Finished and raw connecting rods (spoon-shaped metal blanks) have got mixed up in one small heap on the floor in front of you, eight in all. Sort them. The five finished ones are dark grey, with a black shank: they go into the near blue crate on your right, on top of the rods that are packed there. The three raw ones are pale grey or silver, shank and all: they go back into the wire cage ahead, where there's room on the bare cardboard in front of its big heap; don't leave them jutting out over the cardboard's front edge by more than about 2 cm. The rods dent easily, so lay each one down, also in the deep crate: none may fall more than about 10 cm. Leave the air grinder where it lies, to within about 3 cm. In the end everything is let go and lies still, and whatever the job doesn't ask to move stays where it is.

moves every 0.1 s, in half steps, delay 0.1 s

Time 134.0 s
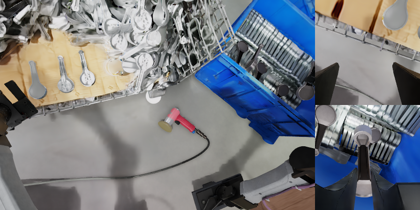C574 R668637308530585544595477479020 L423657270473587541581498559087

R493606515500514529490
R490606512498512527490
R489608509497510524490
R489608509496510522490
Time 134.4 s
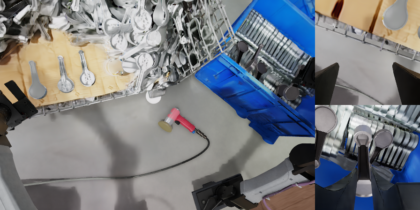C574 R669652311524588542595487473020 L423657270473587541581498559087

R488608507496508520490
R488608505497508518490
R489608501497506518490
R490608499497506516490
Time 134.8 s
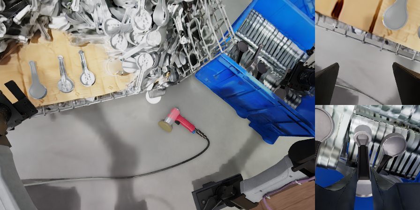C574 R669666313520589541595492470020 L423657270473587541581498559087

R490610499495506515490
R487588496496504513490
R485568493497502511490
R487550494499502510490
